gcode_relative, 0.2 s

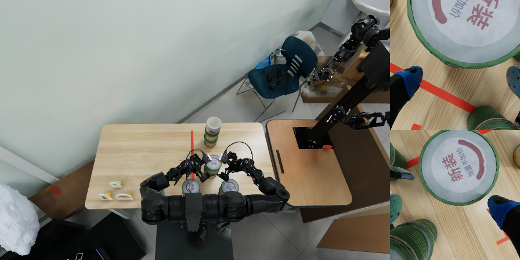R 268 -164 199, 27 57 -77, 90 -43 0, 93. L 278 -80 150, 24 -53 -81, -89 -46 4, 94. Camera -153 18 1322, 51 -3 -86, -3 -100 2

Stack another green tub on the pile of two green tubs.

T1 G91 G1 X-14.4 Y30.8 Z13.5 A0.8 B-0.1 C1.5 S94.2
T2 G91 G1 X-7.7 Y34.0 Z28.0 A-4.1 B0.2 C3.0 S94.6
